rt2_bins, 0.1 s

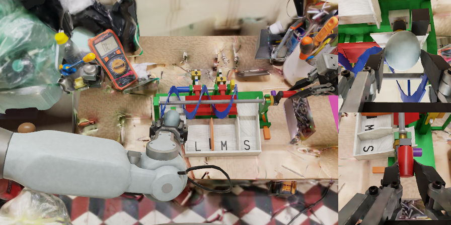R 493 -270 166, -1 64 -77, 100 3 1, 18. L 441 46 109, 70 -7 -71, 10 100 0, 44. Camera 103 46 844, 44 1 -90, 1 -100 -1

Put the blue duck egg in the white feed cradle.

0 128 128 128 128 128 128 255 126 129 127 128 128 128 255
